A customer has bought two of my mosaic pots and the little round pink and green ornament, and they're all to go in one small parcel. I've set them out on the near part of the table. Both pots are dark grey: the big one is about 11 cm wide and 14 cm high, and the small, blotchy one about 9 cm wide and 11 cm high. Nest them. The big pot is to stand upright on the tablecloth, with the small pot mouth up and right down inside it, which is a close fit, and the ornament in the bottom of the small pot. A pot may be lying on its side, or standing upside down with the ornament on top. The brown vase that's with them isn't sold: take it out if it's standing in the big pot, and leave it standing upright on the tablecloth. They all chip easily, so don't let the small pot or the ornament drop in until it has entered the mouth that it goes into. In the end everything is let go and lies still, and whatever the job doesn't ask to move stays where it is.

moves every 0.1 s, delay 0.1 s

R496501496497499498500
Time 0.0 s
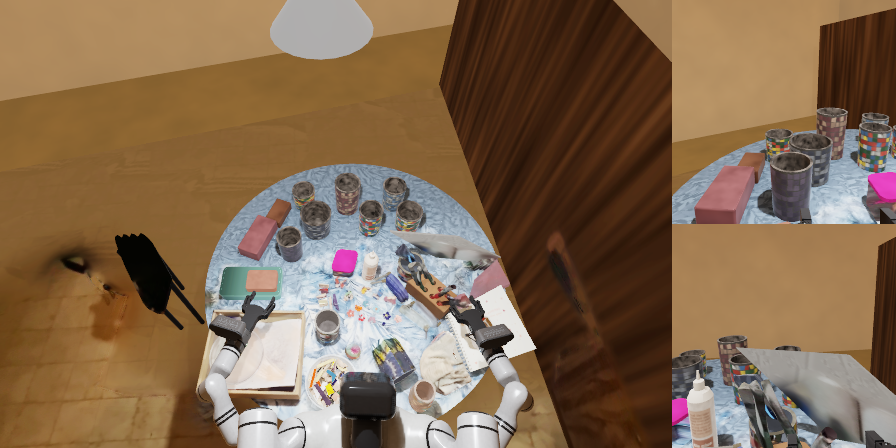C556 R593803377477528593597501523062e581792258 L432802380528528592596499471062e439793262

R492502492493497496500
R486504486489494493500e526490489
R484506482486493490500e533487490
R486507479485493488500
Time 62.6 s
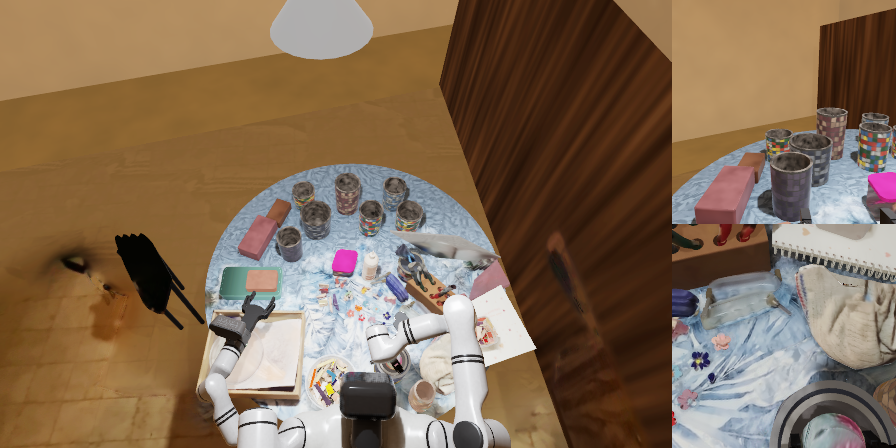C556 R538827335522597513551499414057e567726334 L432802380528528592596499471062e439793262

hold
R499500500501500500514
R499500501501500500506
R500500500500499500505
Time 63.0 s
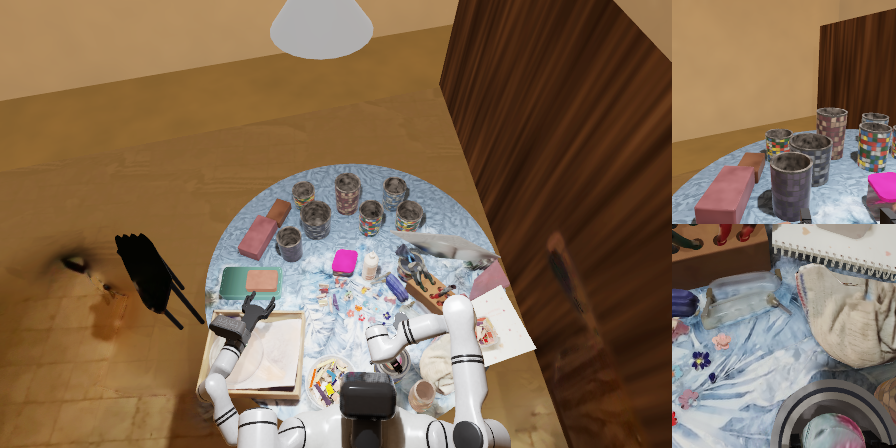C556 R538828335522597513551500414058e567726334 L432802380528528592596499471062e439793262

hold
hold
hold
R499491501
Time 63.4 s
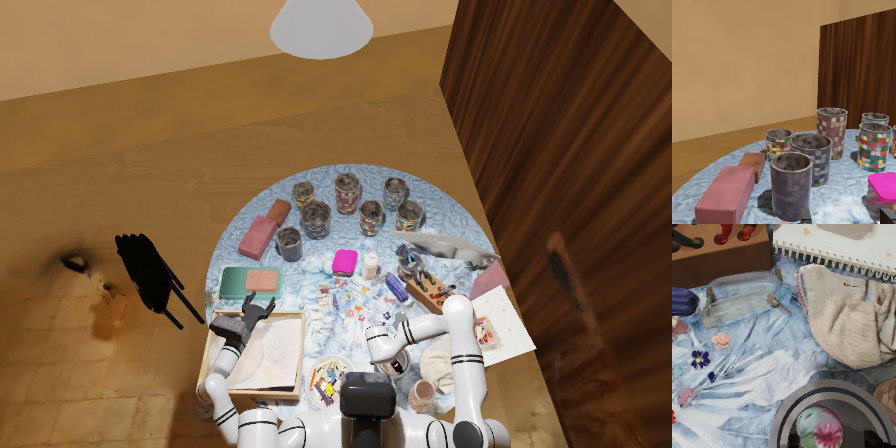C556 R538828335522597513552499414060e567726333 L432802380528528592596499471062e439793262

R499482501
R503478504
R506477508
R514477515
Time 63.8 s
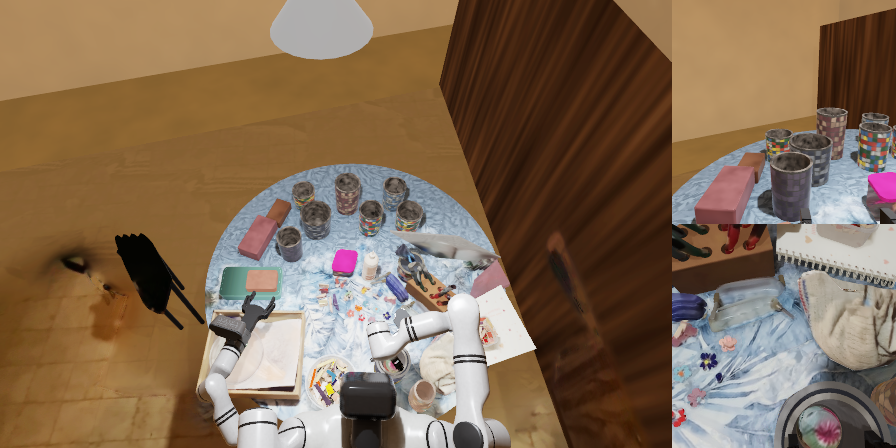C556 R538821336521597513552500415060e569722333 L432802380528528592596499471062e439793262

R520477521
R525476526
R525475527
R520480521
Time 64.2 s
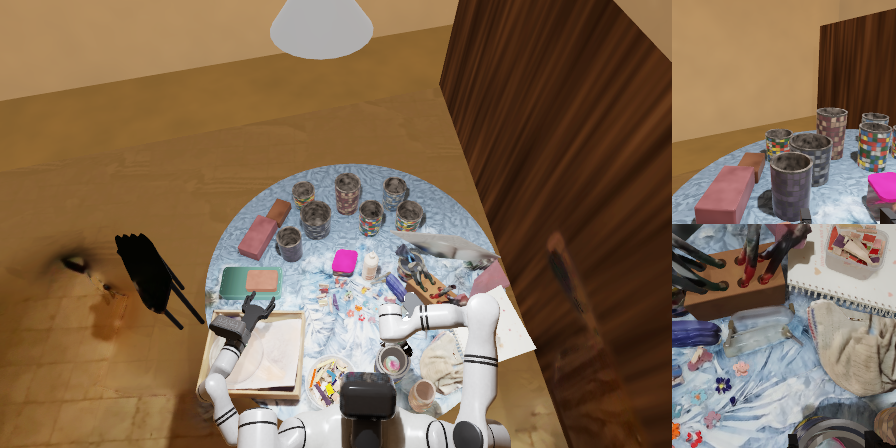C556 R545811346522597514553500415060e577716331 L432802380528528592596499471062e439793262

R515486514e512498497
R508494505e506502499
R505499500
R502500498
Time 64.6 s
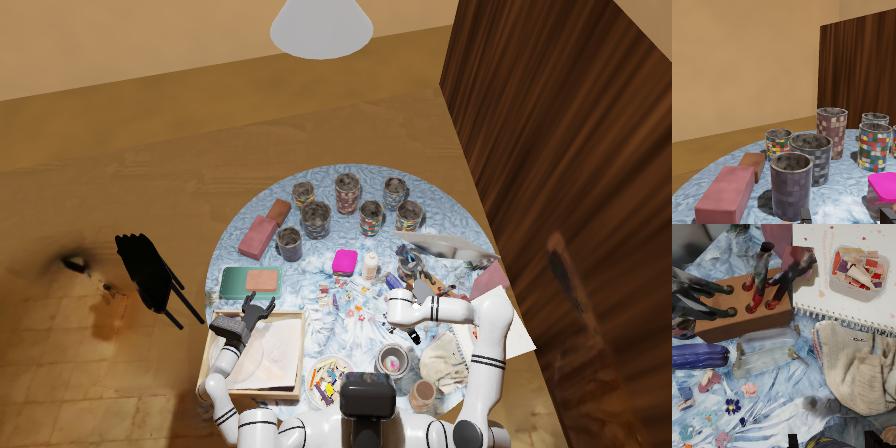C556 R550806351522597514552501415060e582714329 L432802380528528592596499471062e439793262

R501500498
R501501498
R501501498
R501500498
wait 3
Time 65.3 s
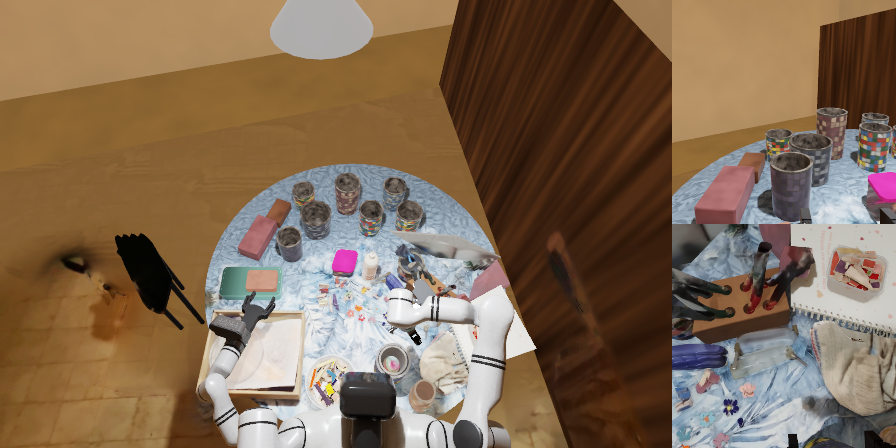C556 R550806351522597513552500414060e582714329 L432802380528528592596499471062e439793262

hold
hold
hold
hold
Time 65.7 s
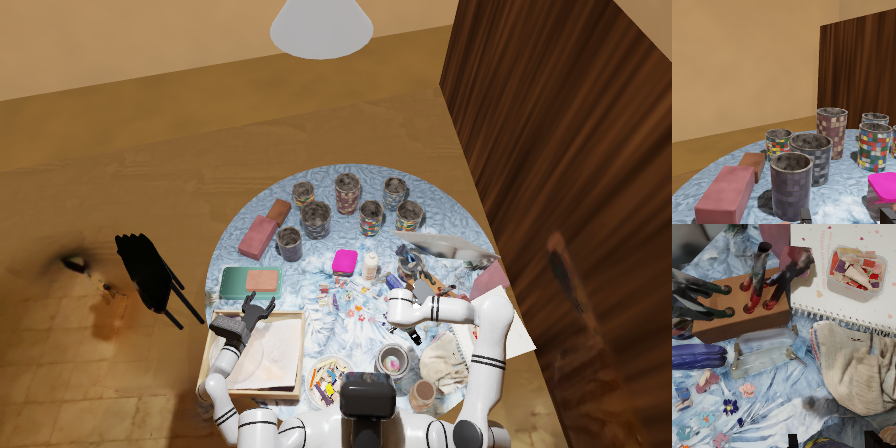C556 R550806351522597513552500414060e582714329 L432802380528528592596499471062e439793262

hold
hold
hold
hold
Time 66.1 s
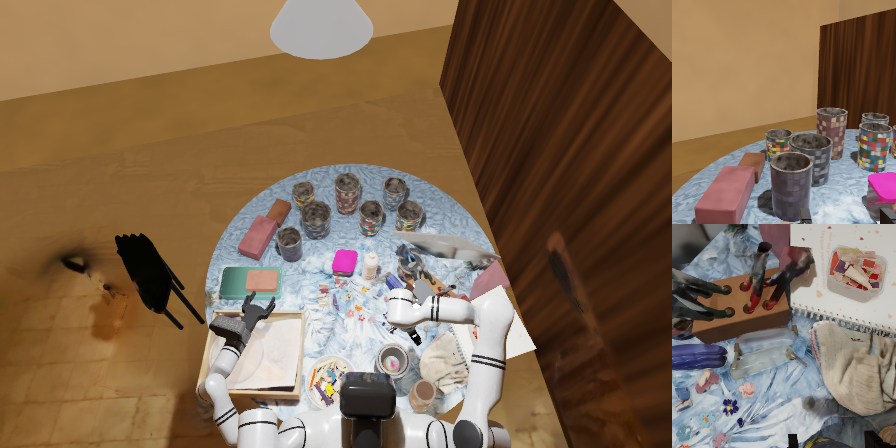C556 R550806351522597513552500414060e582714329 L432802380528528592596499471062e439793262

hold
hold
hold
hold
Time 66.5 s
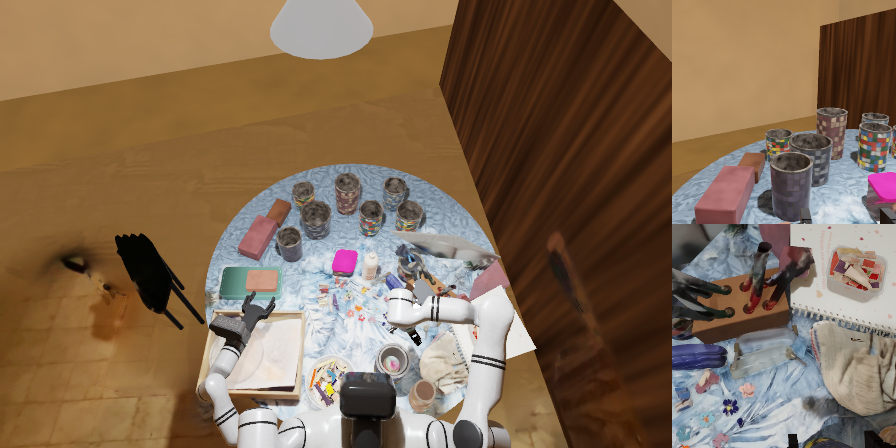C556 R550806351522597513552500414060e582714329 L432802380528528592596499471062e439793262

done
